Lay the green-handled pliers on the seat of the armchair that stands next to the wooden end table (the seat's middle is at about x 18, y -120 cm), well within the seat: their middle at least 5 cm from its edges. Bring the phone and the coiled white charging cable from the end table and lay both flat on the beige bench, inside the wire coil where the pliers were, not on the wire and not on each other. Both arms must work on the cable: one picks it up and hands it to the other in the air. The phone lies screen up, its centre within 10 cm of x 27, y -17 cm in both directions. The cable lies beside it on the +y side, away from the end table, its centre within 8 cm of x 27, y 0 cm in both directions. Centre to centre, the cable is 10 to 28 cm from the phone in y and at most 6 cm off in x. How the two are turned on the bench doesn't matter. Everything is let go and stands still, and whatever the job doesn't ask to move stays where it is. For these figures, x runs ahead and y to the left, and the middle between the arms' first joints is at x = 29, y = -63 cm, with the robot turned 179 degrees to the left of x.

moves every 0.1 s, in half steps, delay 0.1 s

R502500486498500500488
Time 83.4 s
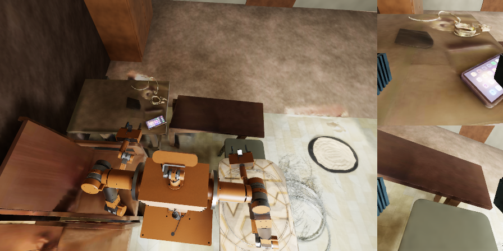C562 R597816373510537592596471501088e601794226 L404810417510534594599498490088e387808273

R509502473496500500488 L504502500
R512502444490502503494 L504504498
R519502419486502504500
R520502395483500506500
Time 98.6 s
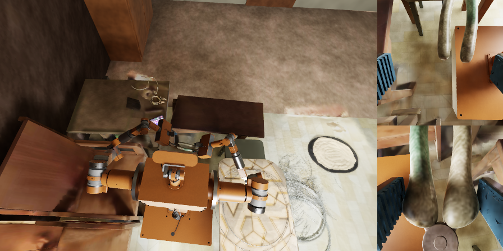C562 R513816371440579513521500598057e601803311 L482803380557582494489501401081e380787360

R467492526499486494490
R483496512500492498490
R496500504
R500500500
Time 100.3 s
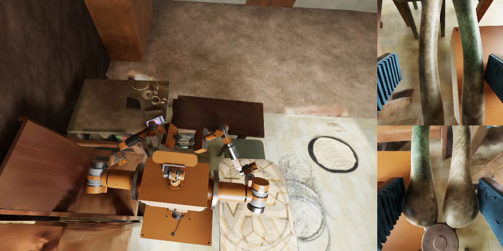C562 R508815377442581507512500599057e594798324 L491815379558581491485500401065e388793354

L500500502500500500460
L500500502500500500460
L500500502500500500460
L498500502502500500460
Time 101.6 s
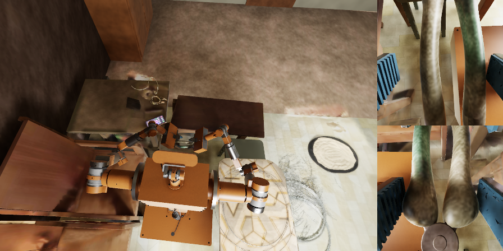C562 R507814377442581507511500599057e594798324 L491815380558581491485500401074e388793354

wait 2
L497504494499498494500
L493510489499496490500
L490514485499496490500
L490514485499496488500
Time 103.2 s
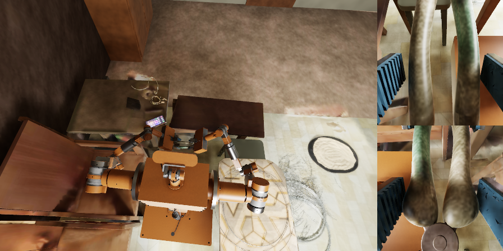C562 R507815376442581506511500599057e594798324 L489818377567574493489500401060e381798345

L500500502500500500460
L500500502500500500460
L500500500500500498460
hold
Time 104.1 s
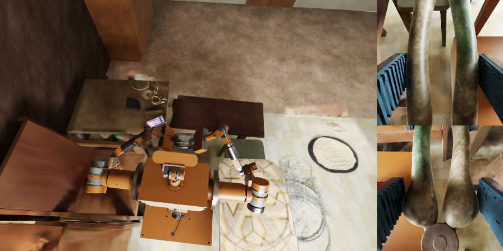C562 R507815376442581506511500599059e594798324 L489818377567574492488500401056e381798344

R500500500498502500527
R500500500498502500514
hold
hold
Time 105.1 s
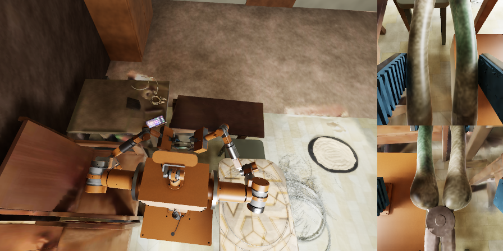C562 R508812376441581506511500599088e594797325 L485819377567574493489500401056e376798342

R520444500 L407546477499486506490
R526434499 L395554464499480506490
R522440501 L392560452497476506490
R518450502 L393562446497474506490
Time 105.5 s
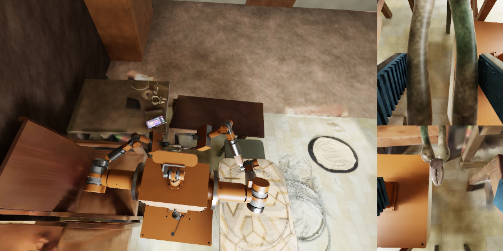C562 R512800375441581506511501599088e595794330 L465828373565576502502501400056e360799325

R512466499 L393564444497474508490
R508478501 L393562444497474508490
R504490502 L395560444497474506490
L392564440495474509490
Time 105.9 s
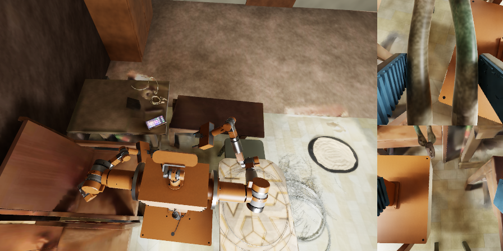C562 R515793375441581506511500599088e596791334 L443841363560579515523501403056e344795297

L395564442495474507490
L395562448496474504490e457434390
L393566446496474504490
L394566450496472504490
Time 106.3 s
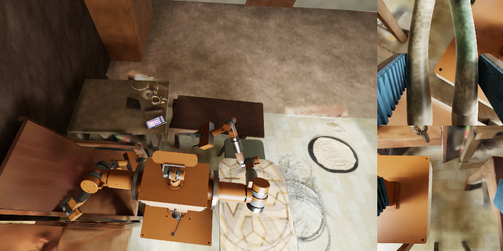C562 R515793375441581506511500599088e596791334 L420853353553581526542501409056e335783272

L394568452496472504490
L394568458496472502490
L397566462498472500490e485452457
L395566460498472500490
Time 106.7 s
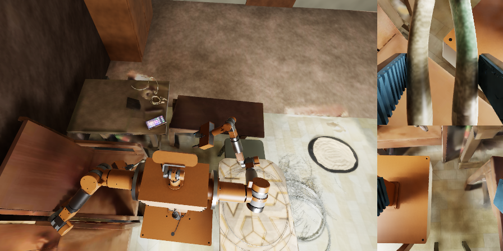C562 R515793375441581506511500599088e596791334 L397867345546581536561501421056e332772256

L395566460496472500490
L397566464498472502490
L410566468498478502490
L420564471498484500490
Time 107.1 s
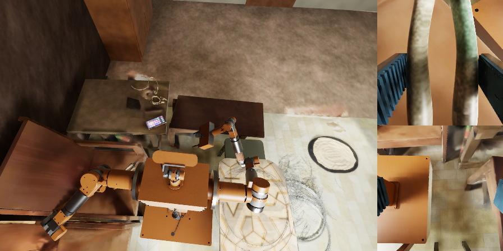C562 R515793375441581506511500599088e596791334 L375881338537582544576500435055e329765253

L437560479498492502490
L450558486498496502490
L465550494
L473546495
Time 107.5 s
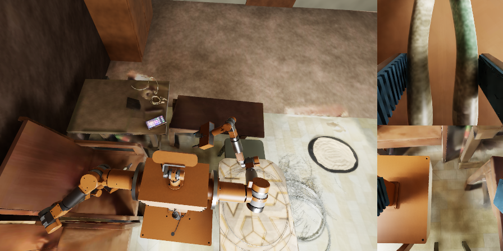C562 R515793375441581506511500599088e596791334 L363894334534582547581500441055e323765262

L486534498
L492526499
L498516500
L500510500
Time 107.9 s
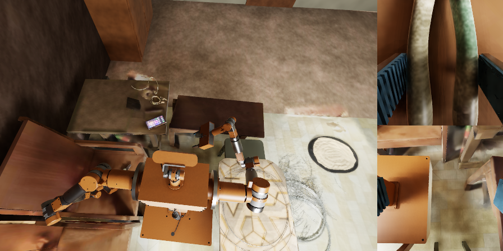C562 R515793375441581506511500599088e596791334 L360901333534582546581500441055e321767270

hold
hold
hold
hold
L500500500500500500534
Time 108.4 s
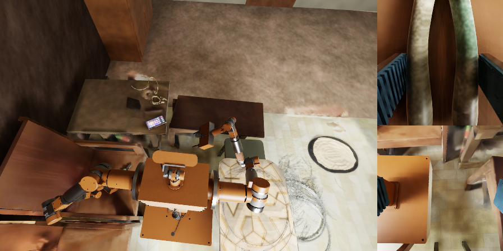C562 R515793375441581506511500599088e596791334 L360901334534582546581500441055e321768271

L500500500500500500534
L500500498500500500528
L500500500500500500515
hold
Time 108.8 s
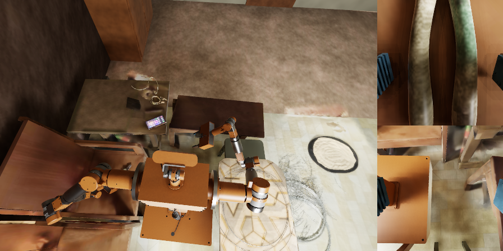C562 R515793375441581506511500599088e596791334 L360901334534582547581500441086e321768271

hold
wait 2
L504488502
L508474501
L517450512500502500500
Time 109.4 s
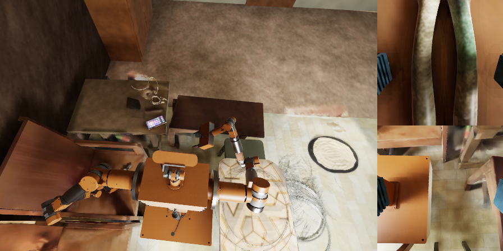C562 R515793375441581506511500599088e596791334 L360899335534581547580501441088e321767269

L528432515
L543414527500508500500
L549406539500514502500
L556408550498520504500
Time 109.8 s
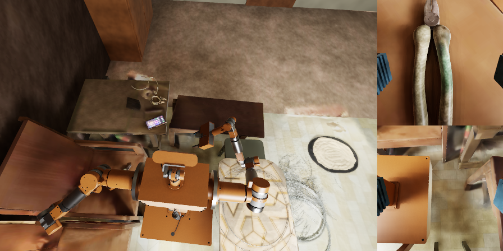C562 R515793375441581506511500599088e596791334 L368884339536583544577500436088e324763259

L561412561498522504500
L560414566498524504500
L562412567498526504500e468502574
L562412567498526504500
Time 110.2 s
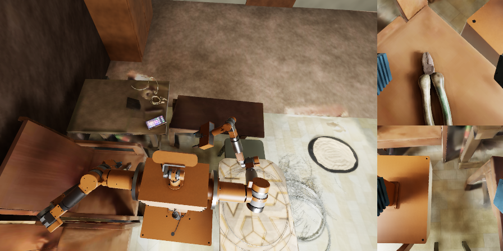C562 R515793375441581506511500599088e596791334 L381865351540585535565501424088e322763264

L565410571498526504500
L564412569499524506500
L565410571500526504500
L563410571500526504500e483488647
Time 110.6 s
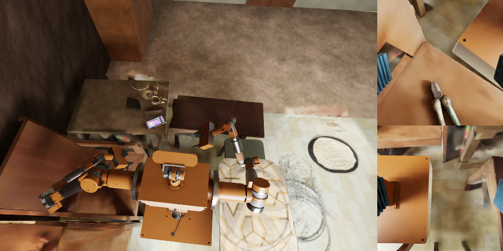C562 R515793375441581506511500599088e596791334 L395846364542587524549501413088e316764287

L561410574499526506500
L561416579500522504500
L561420590502518504500
L560436602502508502500
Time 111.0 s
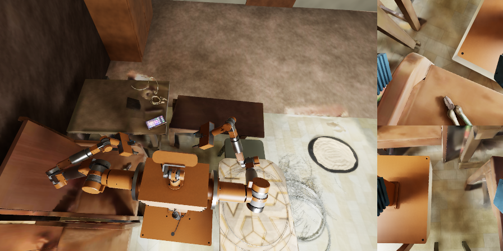C562 R515793375441581506511500599088e596791334 L408829379542589515533500406088e317764317

L557450608
L553466613502494500500
L552474619502488500500
L554478619502488498500
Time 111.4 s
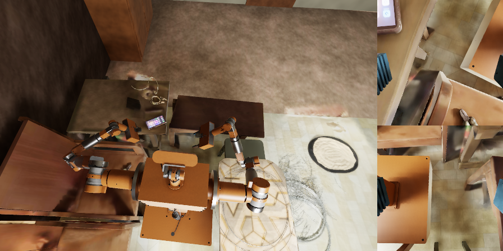C562 R515793375441581506511500599088e596791334 L419821401541590515534500406088e331770340

L552478617502488498500
L544490604502490500500
L540500586502492500500
L527512557500494500500
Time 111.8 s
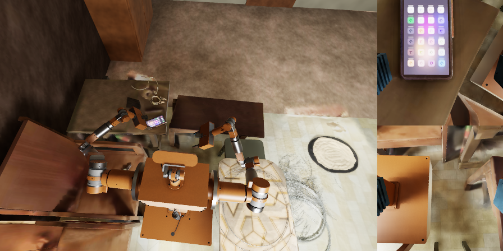C562 R515793375441581506511500599088e596791334 L429818424540590519543501410088e346772356

L516526532
L510522515
L502518504
L500510500
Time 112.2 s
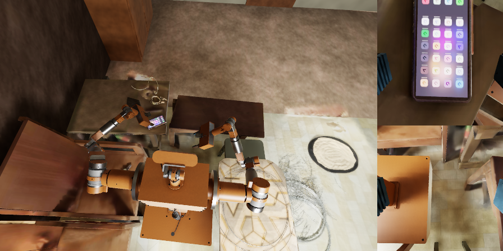C562 R515793375441581506511500599088e596791334 L432822431539590520544501410088e352773360

hold
hold
hold
L498510498
L496518496
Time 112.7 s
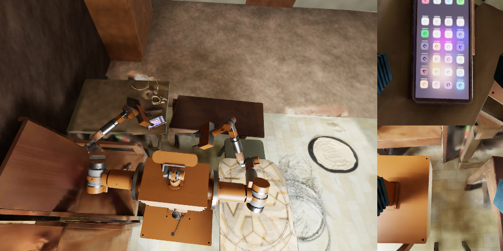C562 R515793375441581506511500599088e596791334 L432823431539590520544501410088e352774359

L495536494
L495550494
L496546496
L498538498
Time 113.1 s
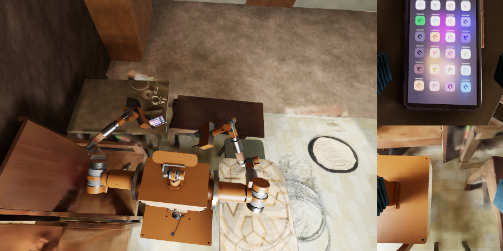C562 R515793375441581506511500599088e596791334 L431831431539590520544501410088e352777356

L500526498
L502514498
L500506500500500500460
L500502500500500500460
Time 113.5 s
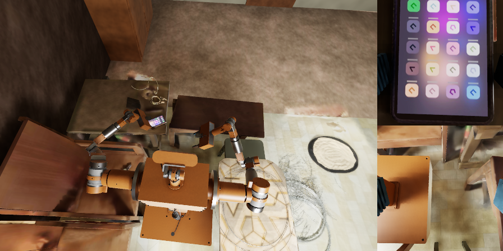C562 R515793375441581506511500599088e596791334 L431836431539590520544501410085e353778355

L500500500500500500460
L500500500500500500460
L500500500500500500460
hold
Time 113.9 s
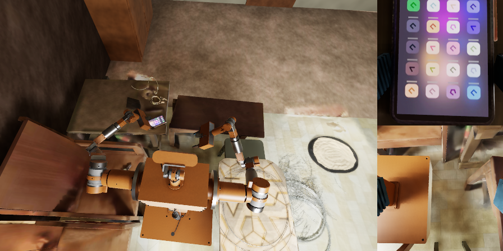C562 R515793375441581506511500599088e596791334 L431836431539590520544501410083e353778355

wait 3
R498500500 L502490498
R496502500 L504480496
R490504503 L513464490
R486506504 L522450485500502498490
R484508504 L541446469502510498490
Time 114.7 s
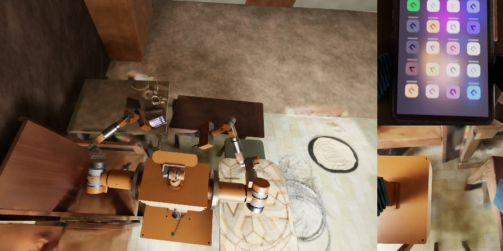C562 R514793376441581506511500599088e595791334 L433831428539590519544500410083e353778356

R485510506 L555450455502514500490
R483514506 L574464439500520500490
R482516504 L588476427500524500490
R482518504 L592482423500526500490
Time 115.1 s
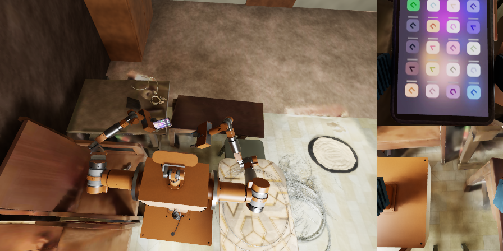C562 R511796377441581507511500599088e594791334 L446822417541590514532500405083e357778359

R485522506 L594482421500528498490
R486524504 L592482421500526498490
R486524504 L594482423500526500490
R490522501 L594480423500526500490e587530504
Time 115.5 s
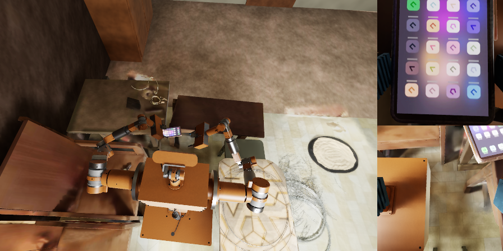C562 R507800378441581507511500599088e592793333 L465819400543590505513500401083e369781362

R496520500 L594480421500526498490e596536495
R498518500 L587482430500524496490
R498516498 L574484439500520498490
R500512498 L550490460502514500490e565522485
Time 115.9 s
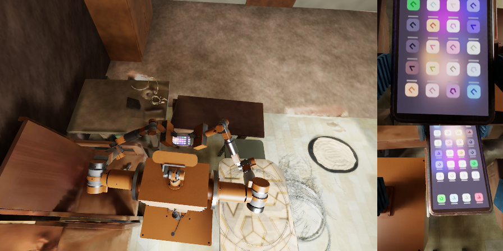C562 R506804379441580506511500599088e592794331 L484816384544590497495500400083e386786362

R500510500 L531492476502508500490e555528474
R500508500 L518494486
R500506500 L506498495
hold
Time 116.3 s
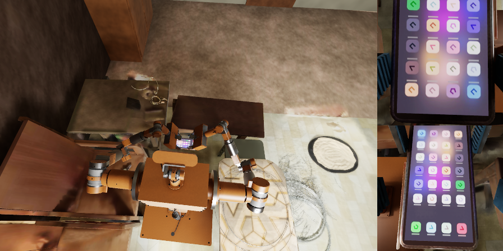C562 R506806378441580506511500599088e592795330 L490814379544590495489500401083e395790360

Le511510489
Le511510489
hold
hold
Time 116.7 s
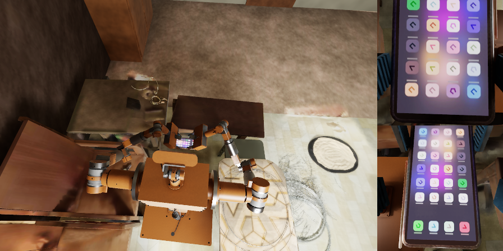C562 R506806379441580506511500599088e592795330 L489814379544590496489501401083e396790359

hold
hold
hold
hold
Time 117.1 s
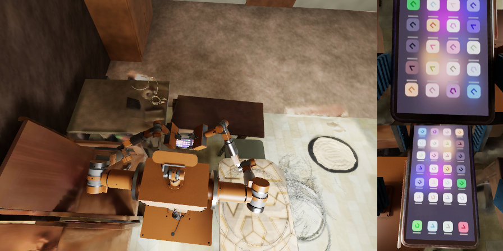C562 R506806379441580506511500599088e592795330 L489814379543590496489500401083e396790359

hold
R502512500
R506522499
R506532497
R504538500
R502530498
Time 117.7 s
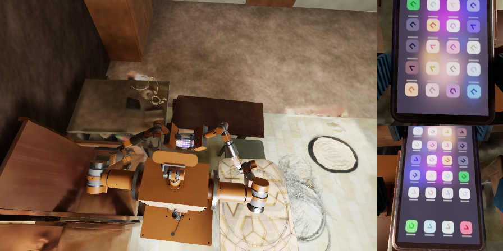C562 R506811379441580507511500599088e593797327 L489814379543590496489500401083e396791359

R502518498
R502508500500498500460
R500502500500500500460
R500500500502500500460
